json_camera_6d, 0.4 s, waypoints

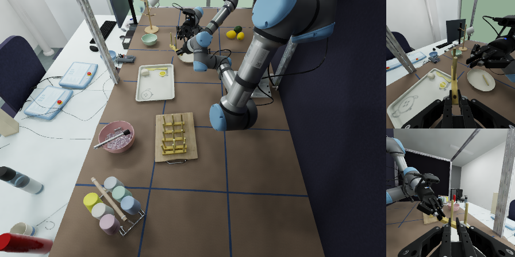R -88 -606 1308, -41 80 -43, -91 -37 19, 16. L -82 -499 1278, -45 -14 88, 80 -50 34, 18. Camera 1015, -1 -57 -82
{"right": {"position": [-0.088, -0.606, 1.308], "rotation": [0.004, -0.466, -0.885, -0.910, -0.368, 0.189], "gripper": 0.016}, "left": {"position": [-0.082, -0.499, 1.278], "rotation": [-0.391, -0.857, -0.337, 0.800, -0.497, 0.335], "gripper": 0.018}}

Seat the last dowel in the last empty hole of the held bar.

{"right": {"position": [-0.077, -0.641, 1.407], "rotation": [0.134, 0.018, -0.991, -0.975, -0.178, -0.135], "gripper": 0.016}, "left": {"position": [-0.082, -0.499, 1.278], "rotation": [-0.390, -0.857, -0.337, 0.800, -0.497, 0.335], "gripper": 0.000}}
